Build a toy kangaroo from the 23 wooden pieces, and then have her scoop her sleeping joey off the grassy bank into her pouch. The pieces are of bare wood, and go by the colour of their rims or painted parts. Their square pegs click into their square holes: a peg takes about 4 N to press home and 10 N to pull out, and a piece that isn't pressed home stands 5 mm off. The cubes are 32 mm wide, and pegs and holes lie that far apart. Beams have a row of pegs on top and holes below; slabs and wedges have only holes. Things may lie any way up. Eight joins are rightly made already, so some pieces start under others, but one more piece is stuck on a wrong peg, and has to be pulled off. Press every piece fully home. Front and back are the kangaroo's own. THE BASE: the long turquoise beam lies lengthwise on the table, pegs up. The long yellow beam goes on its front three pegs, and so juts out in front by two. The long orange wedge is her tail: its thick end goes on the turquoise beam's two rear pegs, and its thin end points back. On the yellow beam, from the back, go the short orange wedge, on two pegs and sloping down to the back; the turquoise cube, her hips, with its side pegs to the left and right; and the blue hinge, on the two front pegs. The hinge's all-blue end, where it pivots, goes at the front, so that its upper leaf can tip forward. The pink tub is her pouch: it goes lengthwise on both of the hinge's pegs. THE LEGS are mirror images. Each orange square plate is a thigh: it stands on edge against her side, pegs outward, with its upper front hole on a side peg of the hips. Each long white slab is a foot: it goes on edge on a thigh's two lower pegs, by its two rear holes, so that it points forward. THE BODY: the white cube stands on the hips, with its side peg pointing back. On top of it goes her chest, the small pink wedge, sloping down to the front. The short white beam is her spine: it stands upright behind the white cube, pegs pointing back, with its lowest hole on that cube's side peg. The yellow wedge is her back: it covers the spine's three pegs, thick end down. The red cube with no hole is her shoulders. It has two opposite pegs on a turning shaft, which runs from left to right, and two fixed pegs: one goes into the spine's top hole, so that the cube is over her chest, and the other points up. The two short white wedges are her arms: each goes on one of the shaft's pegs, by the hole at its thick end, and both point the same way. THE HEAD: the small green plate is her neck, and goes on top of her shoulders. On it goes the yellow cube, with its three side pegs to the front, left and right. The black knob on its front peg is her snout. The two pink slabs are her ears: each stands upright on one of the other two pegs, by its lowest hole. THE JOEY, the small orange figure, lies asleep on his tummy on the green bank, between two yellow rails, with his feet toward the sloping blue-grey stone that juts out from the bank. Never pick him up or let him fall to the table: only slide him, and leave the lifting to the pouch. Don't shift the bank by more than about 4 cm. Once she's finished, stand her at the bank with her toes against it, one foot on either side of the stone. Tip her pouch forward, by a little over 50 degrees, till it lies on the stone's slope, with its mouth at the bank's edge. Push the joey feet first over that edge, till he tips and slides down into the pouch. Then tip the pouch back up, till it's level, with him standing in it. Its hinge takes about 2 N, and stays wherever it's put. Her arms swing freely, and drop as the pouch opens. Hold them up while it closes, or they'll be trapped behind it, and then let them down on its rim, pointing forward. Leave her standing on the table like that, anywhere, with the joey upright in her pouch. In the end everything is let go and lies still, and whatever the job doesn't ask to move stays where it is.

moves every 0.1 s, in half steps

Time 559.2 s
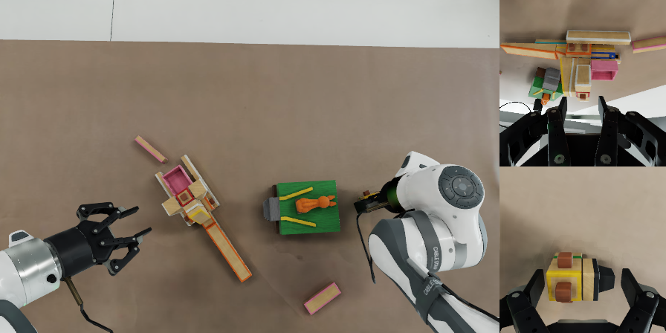C581 R587711260500600500594500534084e597579162 L450663249561569538445504583048e393580115

R500508493
R498506494
R498506494
R498506494
R499504496
hold
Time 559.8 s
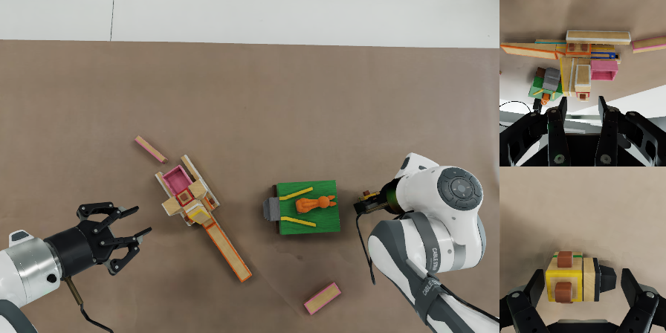C581 R587712259500600500594500534084e597579162 L450663249561569538445504583048e393580115

hold
hold
R498498501500500500460
R498498501500500500460
R498498501500500500460
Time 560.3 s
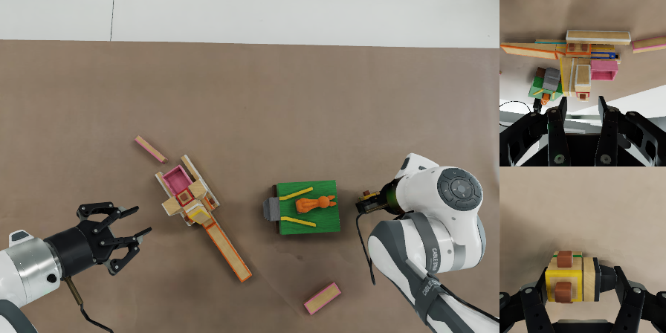C581 R587712259500600500594500534067e597579162 L450663249561569538445504583048e393580115

R498498501500500500460
R498498501500500500460
R498498501500500500460
R498498501500500500460
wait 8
R502492499 L499498498501502502500
R502484499 L496494498503506505500
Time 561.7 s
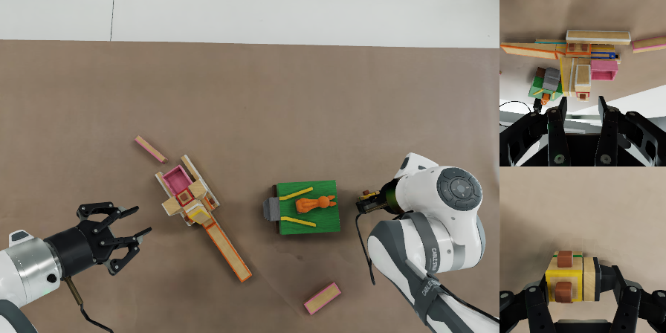C581 R586712259500600500594500534064e597579162 L450663249561569538445504583048e393580115

R493462497498496501490 L489488498508514512500
R485442496498492501490 L483482497513522518500
R468420493498484501490 L479480495515528521500
R456406489498478501490 L477480492518530522500
R454408486498474501490 L475484488516530520500
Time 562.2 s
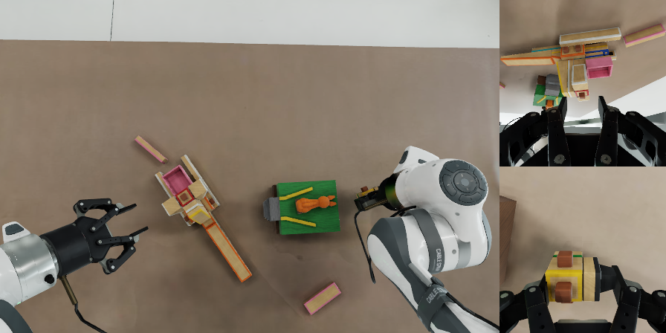C581 R582703261500600501592500539064e597578159 L449661250558573536455492589048e393580115

R448412485498470501490 L474488487515528521500
R448416485500466500490 L474490484515528521500
R445418487499464498490 L474490484515530521500
R459438487497472499490 L479492483510524515500
R459436487497472499490 L476492483510524515500
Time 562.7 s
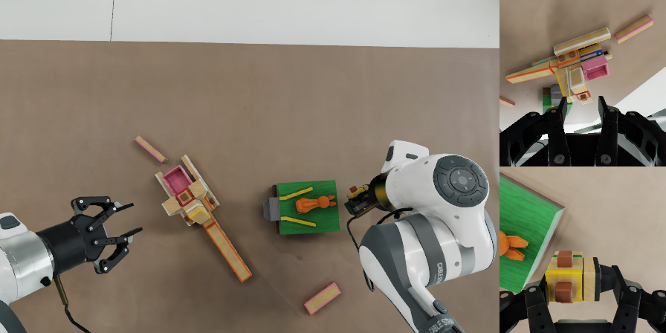C581 R571689261499600501585500553064e597577153 L448660249555576534469480593048e393580115

R459434490497470499490 L476494483511526516500
R452426490499466498490 L473494482511528519500
R460438489499472498490 L476492483509522516500
R455438488499468498490 L474492484509524516500
R452438487499466498490 L471494483511528519500
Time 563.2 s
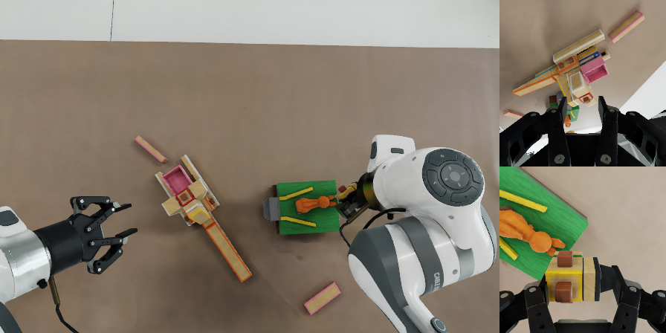C581 R561679262499600501576500565064e596577152 L446659249552579532484472595048e393580115

R449438489497464499490 L470496482511530519500
R437440490498458497490 L467498481511530519500
R431444492498454497490 L465500481511532519500
R439458493498460497490 L467502481510526518500
R436468498496458498490 L470502482507522514500
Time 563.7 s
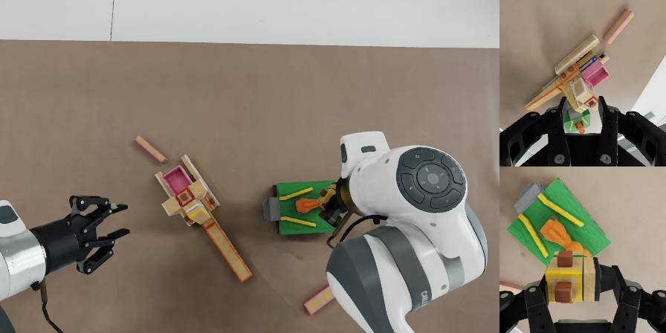C581 R548668261499600502559499580064e594577151 L443660248548582530501465594048e393580115

R431476502496456498490 L473502482505518511500
R443486506496460498490 L475500481502514510500
R432488508496458498490 L477500482500510507500
R426486510495456496490 L480498482501508504500
R438488509495462496490 L481498484501508504500
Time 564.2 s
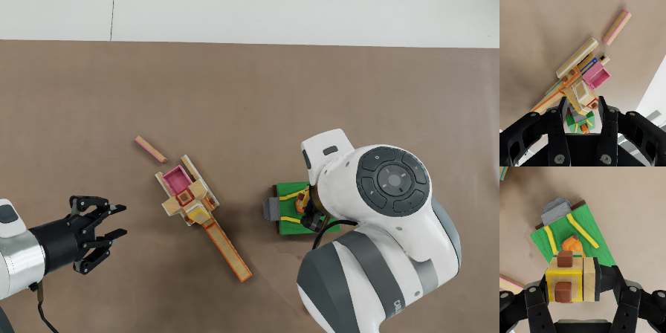C581 R535664260498600502539499592064e591578154 L442660248547583530507463593048e393580115

R431484509495458496490 L481498484501506504500
R428482511497454495490 L481498484501506504500
R439486511498460497490 L485496486
R432484511498458497490 L491494487
R430482512497456495490 L496494488
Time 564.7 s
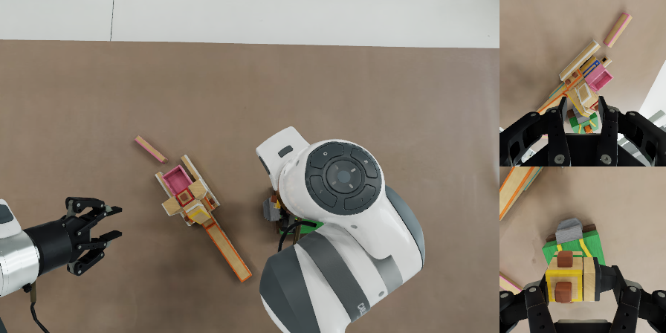C581 R521660261498600501517499599064e587580159 L440660247546584528510464593048e394580114

R442486511498460494490 L500496490
R434484514498458494490 L501500494
R430484515498456494490 L499504496
R443486515498460494490 L499508496
R434488517500460493490 L498508497
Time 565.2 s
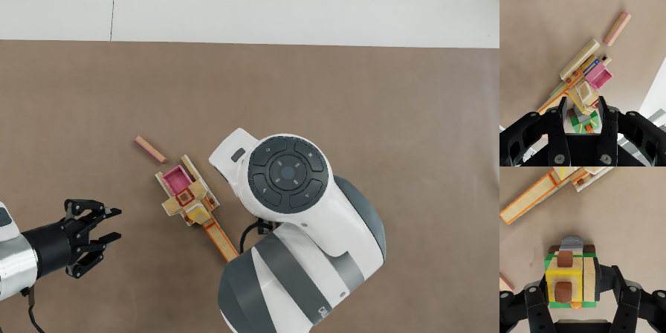C581 R507656261497600500494500600064e581583165 L440660246546584528510463592048e394580113

R428490519500456493490 L499506498
R437492517500460493490
R429500517500462493490
R425508518500462493490
R425512518499462496490
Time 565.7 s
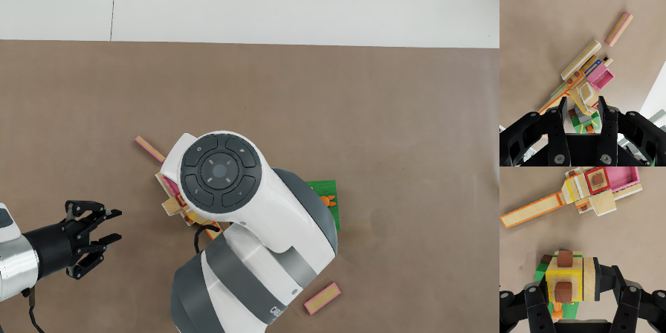C581 R493654261498600500473499596064e574588171 L440660246546584528510464593048e394581113

R419518520499462496490
R416524522499464496490
R413526522501464494490
R436522520501472494490
R440524519501474494490
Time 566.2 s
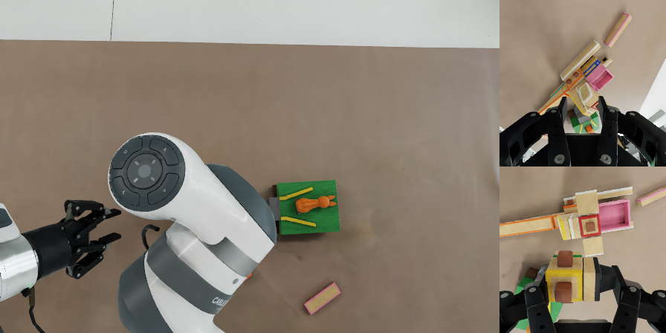C581 R477658261498600500456499590064e565597178 L439660246546584529510463592048e394581113

R449524521499476496490
R452522519499476496490
R462520519499480496490
R471524518501482494490
R480526516502486496490
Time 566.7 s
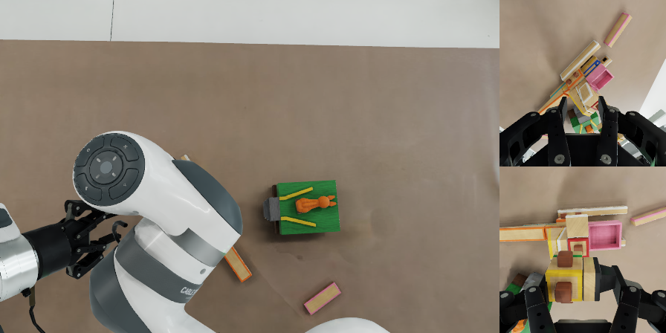C581 R468661262498600499448500585064e558605182 L439660246546584529510463592048e394581113

R487526516502486496490
R495520513502488496490
R499518513502490496490
R502518513501492497490
R504520512501494497490
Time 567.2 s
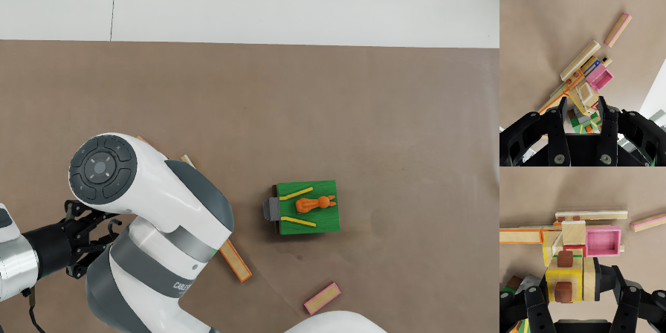C581 R466664262499600499445500584064e556607183 L439660246546584529510463592048e394581113

R505520514501494497490
R505520514502494499490
R505518514503494498490
R505516514503494498490
R505514511503494498490
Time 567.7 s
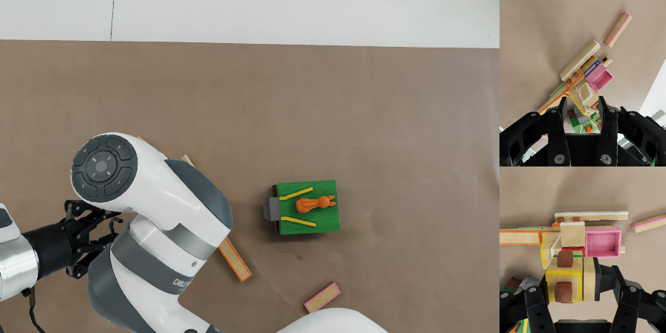C581 R466666263499600499445501584064e556608183 L439660246546584529510463592048e394581113

R506514513503494498490
R505512511503494498490
R507512510503494498490
R507512510503494498490
R506510508502494499490
R506508505
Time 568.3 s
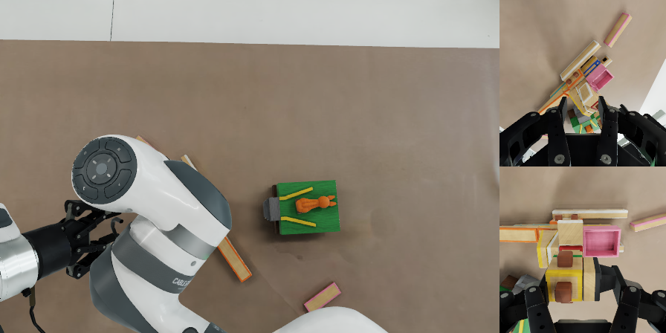C581 R466667264500600500444500583064e556608184 L439660246546584529510463592048e394581113

R505502504
R504500502
hold
hold
hold
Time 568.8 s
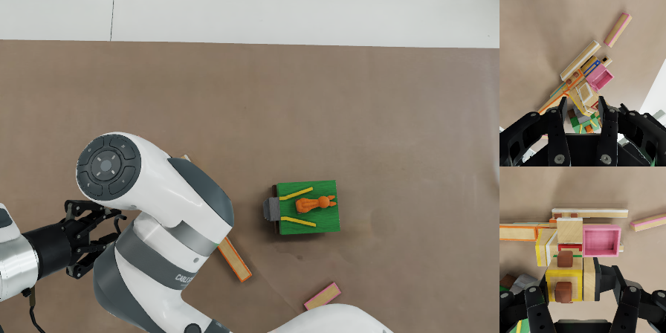C581 R466668264500600500443500582064e556608184 L440660246546584529510463592048e394581113

hold
R500500500
R501502502
R501504502
R501506502
R501508502
R501508502
R501506502
R501504502
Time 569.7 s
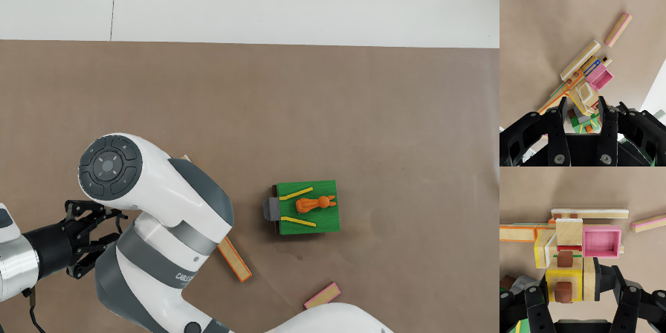C581 R466669264500600500443500582064e556608184 L440660246546584529510463592048e394581113

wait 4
R500502500
R500504500
R500504500
R502504499
R502506499
R503506501e497504502
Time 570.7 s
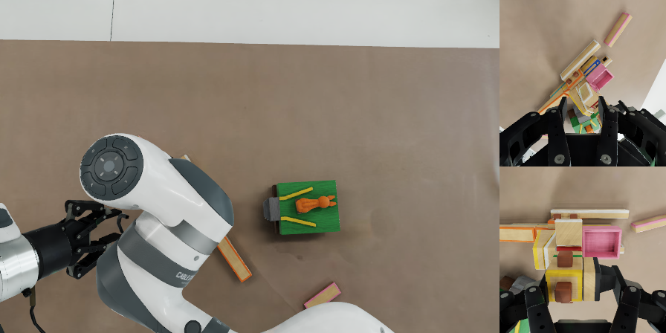C581 R466670264500600500443500582064e556608184 L440660246546584529510463592048e394581113

R502510499
R502514499
R502512499
R503508501
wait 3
R502508499499500498490
R502514499
R502524499
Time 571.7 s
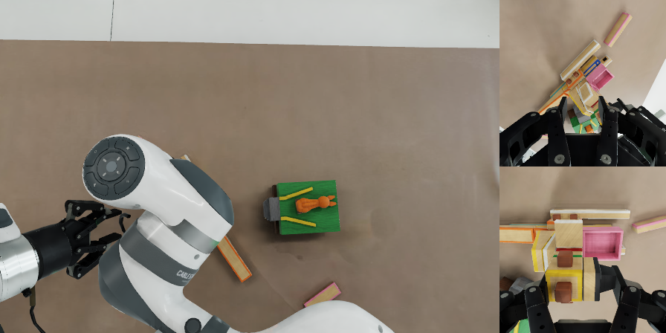C581 R466671264500600500443500582064e556608184 L440660246546584529510463592048e394581113

R500532500498500497490
R500536500
R498540501498500497490
R500540500
R500540500
R500540500
R500540500
R500530500
R500518500
R500508500499500498490
R500496500
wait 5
R502498503500500500516
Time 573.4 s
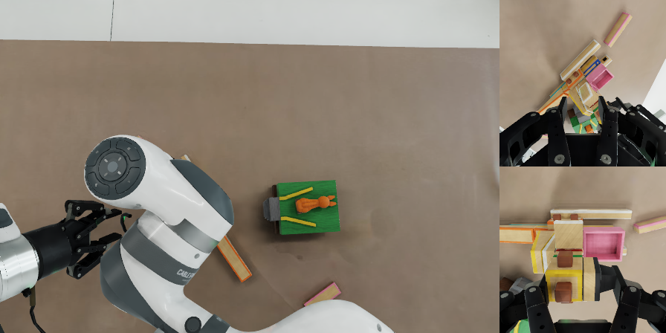C581 R467672264500600499443501582064e556608184 L440660246546584529510463592048e394581113

R503500505500500500516
R502494503500500500516
R502486503500500500513
R500464500
R501446497
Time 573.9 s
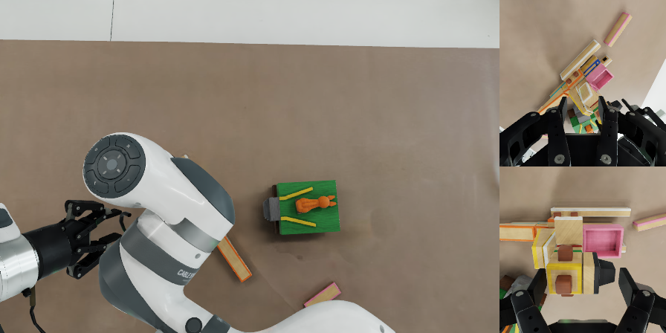C581 R467670265500600500443501582080e557607184 L440660246546584529510463592048e394581113

R514434485 L505494504497496499500
R525430473503498498500 L510490508496494498500
R545440456504498495496 L521484512492486496510
R565448440504498492500 L530478518489482495510
R579458431503500491500 L534476520488480496510
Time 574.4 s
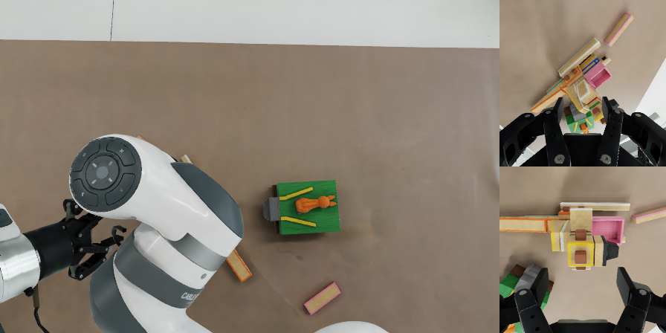C581 R471658261501600501443500582076e560602180 L442658247546584529503466594057e394580113

R592472426505500489500 L535480527487476495508
R600480426506502488500 L535484529484474494508
R602488427508502490500 L532488532482470495507
R581498441507502493500 L519492528486478497500
R579508442508502494489 L518496529488478496508
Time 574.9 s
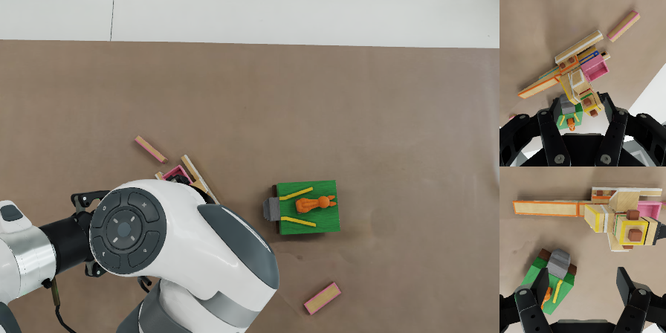C581 R485654251508600503442502581076e570589170 L448655249545584529487474596065e396580116

R584516442510504493489 L518498529487476495508
R590524437512504492490 L521498530484470494507
R574518449510504493500 L515500526488478496500
R577520446511506495500 L515500526488478496505
R581524444513506494500 L517500527488476496505
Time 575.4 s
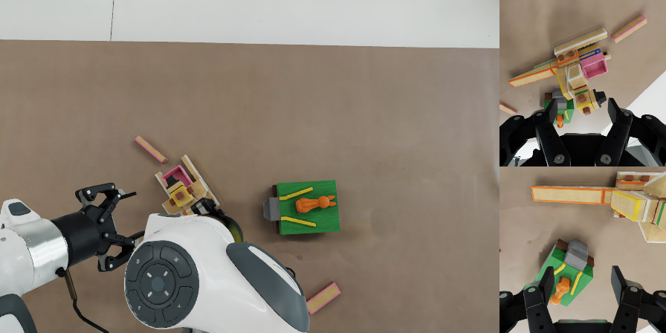C581 R496656243514599506441503581065e578582160 L452655252545585529472482594076e399579118

R587532440513506491500 L521500530485472496505
R574528449513506494500 L517500527488478496500
R574526446513504494500 L521504530488478496500
R577526442513504494500 L523508533487476495500
R585530436514504493500 L528510534485472496500
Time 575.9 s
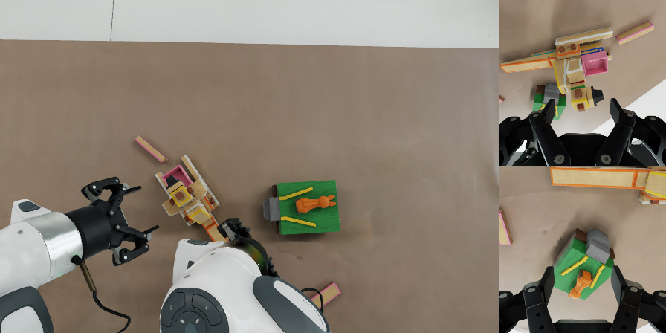C581 R508661235521597510442504581065e585578151 L456655255543585530457490590078e401578122

R569524445512504496500 L523510530488478496500
R572526443514504495496 L523514530491482497500
R574526441514504495500 L521516530491484497500
R582530436515504494500 L522520531491482497500
R567524446514504495500 L518516529492486498500
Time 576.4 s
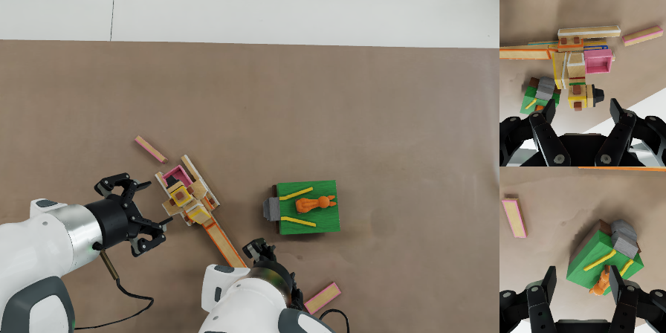C581 R520666226527595514442505581061e592576141 L461658258542586530447496585078e403578126

R567530446515504497500 L515514526494490499500
R569536445515504497500 L509512523494494499500
R574544441514504495500 L508512521
R559534452513502498500 L504508519
R557542453513502498500 L503504518
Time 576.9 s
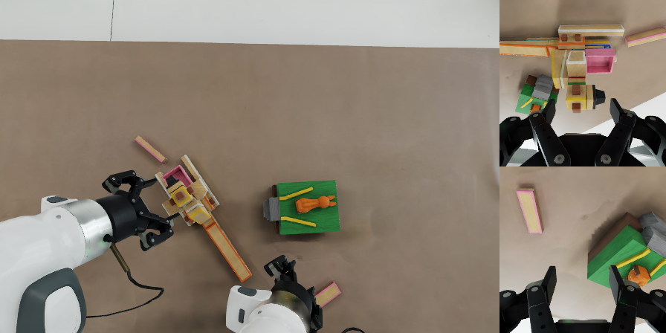C581 R531673219532593517443505582061e598575133 L463660259542586530444498583078e404577129

R557550456513502498500 L500502514
R562562452515502497500 L500500514
R549550461512502499500 L500500510
R549554461513502501500 L500502507
R549556461513502501500
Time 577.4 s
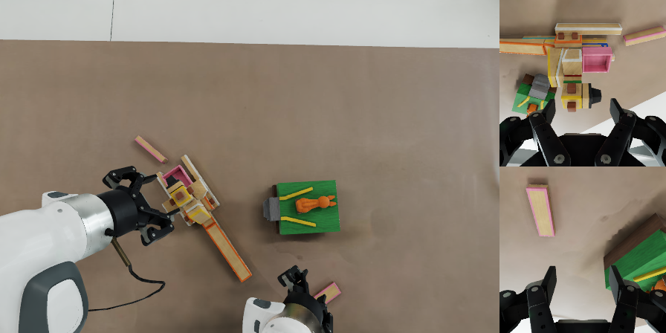C581 R539683213536591520443505582061e601575129 L463660261541586530443498582078e405577131

R554566458514502500500
R545554464513502501500 L501500494
R547556463512502499500e529504472 L501498494
R548554464512502499500e529504475 L501498494
R548556464513502501500 L499498496
